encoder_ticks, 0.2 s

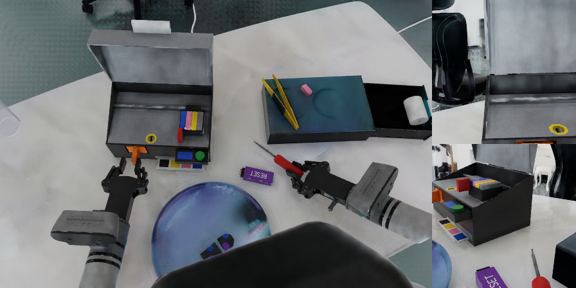R joints -34 107 -96 -88 109 45 -106, 279 -242 39, 77 44 -46, 51 -86 2, 20. L joints 17 -118 127 90 141 -6 -150, 395 97 84, 89 -36 -28, -38 -92 0, 27. Camera 101 10 725, 40 -14 -91, -34 -94 0
1658,3270,953,1048,3290,2559,841,20,2244,707,3494,3071,3651,1985,340,27

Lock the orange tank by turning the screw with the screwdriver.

1669,3281,956,1076,3295,2563,827,7,2244,707,3494,3071,3651,1985,340,28
